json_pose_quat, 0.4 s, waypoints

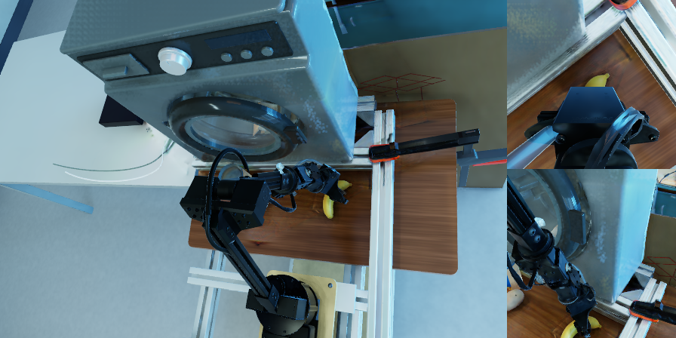R 248 -37 20, 17 -13 -98, -60 -80 1, 23. Camera 6 -249 811, 31 44 -84, 16 -90 -41
{"arm": {"position": [0.248, -0.037, 0.020], "rotation": [0.037, 0.944, -0.312, 0.101], "gripper": 0.023}}

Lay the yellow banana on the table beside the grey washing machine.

{"arm": {"gripper": 0.036}}
